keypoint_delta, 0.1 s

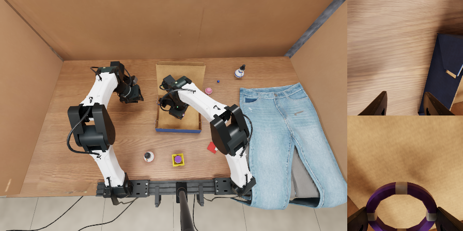R 20 754 310, 1 100 -2, 47 1 88, 55. L -186 730 371, 37 93 4, 92 -37 8, 34. Camera 826, -1 93 36, 100 1 0

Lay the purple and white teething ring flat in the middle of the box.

R499523510502501514493499495 L500500500496502500504498501
